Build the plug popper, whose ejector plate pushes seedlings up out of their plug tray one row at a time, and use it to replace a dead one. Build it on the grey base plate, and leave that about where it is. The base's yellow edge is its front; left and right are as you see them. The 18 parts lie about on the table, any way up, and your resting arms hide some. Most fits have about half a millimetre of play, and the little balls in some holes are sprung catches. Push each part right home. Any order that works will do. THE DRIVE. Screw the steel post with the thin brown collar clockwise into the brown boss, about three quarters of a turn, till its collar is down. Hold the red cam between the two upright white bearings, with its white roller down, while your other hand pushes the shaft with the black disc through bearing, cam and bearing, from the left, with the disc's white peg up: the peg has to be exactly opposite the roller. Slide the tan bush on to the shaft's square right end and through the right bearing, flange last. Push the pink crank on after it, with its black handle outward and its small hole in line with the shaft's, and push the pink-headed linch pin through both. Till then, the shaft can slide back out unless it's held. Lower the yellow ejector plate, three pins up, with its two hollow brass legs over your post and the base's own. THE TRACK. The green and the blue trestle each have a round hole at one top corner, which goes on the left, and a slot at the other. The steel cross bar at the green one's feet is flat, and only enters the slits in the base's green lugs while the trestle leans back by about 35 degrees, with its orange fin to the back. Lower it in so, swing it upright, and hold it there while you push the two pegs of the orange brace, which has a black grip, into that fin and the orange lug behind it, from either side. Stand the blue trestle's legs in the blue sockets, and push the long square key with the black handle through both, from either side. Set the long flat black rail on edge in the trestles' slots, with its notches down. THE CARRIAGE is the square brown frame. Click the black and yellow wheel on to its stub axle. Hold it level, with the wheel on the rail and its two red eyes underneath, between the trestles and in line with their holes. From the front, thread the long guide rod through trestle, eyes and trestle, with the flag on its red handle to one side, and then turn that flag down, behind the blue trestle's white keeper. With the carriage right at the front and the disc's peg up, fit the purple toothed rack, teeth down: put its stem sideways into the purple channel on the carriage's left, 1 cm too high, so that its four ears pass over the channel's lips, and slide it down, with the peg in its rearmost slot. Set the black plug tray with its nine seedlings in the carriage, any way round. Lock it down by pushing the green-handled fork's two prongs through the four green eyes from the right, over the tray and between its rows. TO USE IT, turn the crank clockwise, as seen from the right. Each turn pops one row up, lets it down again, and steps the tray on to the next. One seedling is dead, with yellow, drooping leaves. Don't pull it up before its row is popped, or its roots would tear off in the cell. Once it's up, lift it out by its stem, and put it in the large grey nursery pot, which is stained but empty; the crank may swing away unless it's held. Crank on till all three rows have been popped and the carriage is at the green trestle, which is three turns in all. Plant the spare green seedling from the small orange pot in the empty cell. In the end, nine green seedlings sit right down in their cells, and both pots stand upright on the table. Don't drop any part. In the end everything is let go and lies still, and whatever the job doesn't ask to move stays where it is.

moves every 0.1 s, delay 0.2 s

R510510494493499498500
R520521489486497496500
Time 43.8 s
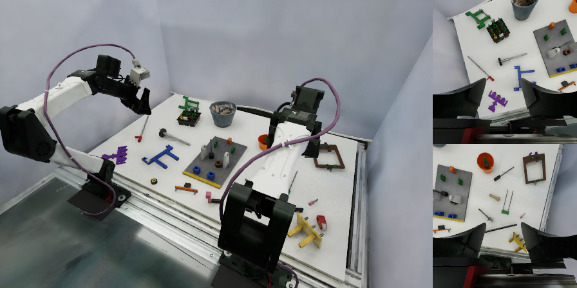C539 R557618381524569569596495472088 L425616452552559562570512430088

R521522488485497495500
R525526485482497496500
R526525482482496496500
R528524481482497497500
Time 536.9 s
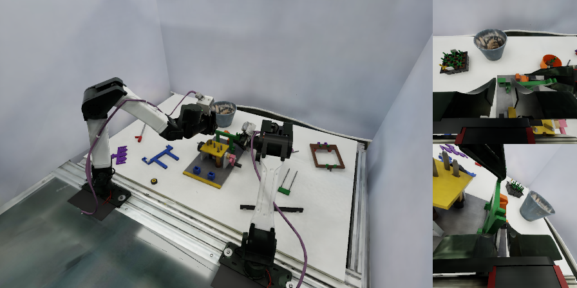C539 R516659452412500547542453577014 L496639455549521585587498451037

R503500495
R503500494
R503500494
R503500494
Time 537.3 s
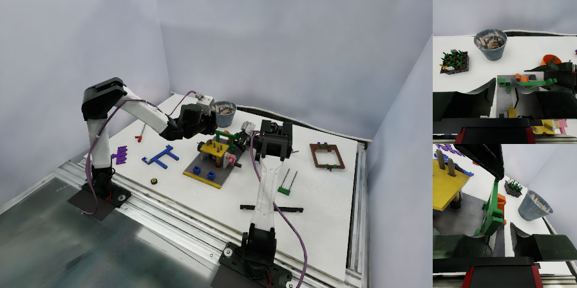C539 R516659453413500549543452576033 L496639455549521585587498451037

R503500494
R503500494
R503500494
R503500495
R503500495
R503500496
R503500496
R503500496
R503500496
R503500496
R503500496
R504500497
R504500498
R504500498
R505500499
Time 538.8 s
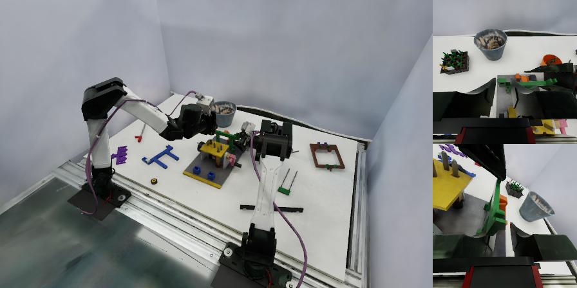C539 R516659452412500547542452577033 L496639455549521585587498451037

R505500499
R505500499
R509497493 L493500496498498503500
R514493488500500500500 L485500492497496506500
R522490482498502501500 L483494488495497506500
R529484480497505502500 L485486484494499505500
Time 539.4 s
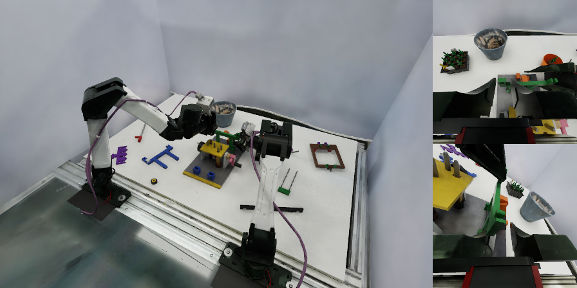C539 R516659451412500547541452578033 L495640455548522585587499451037

R535482473493510504500 L485481490490499503511
R539482471490515505500 L484481497487498503511
R532484477492514504500 L488485501488498502508
R530486476489516505500 L479488506485497502500
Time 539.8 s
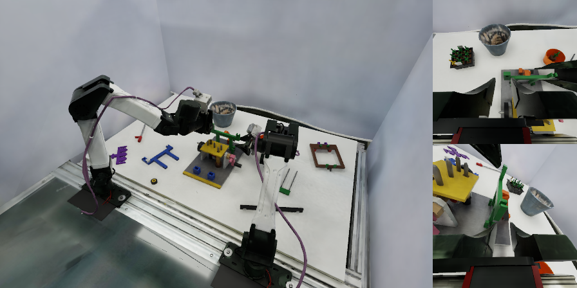C539 R522659445414500551546458578033 L491636451545529584588502452044

R528491473485518507500 L469491510482494502500
R525496467480521510500 L460491512479491502500
R526495469480522510500 L456488511478489500500
R521495480485518508500 L466493504482492499500
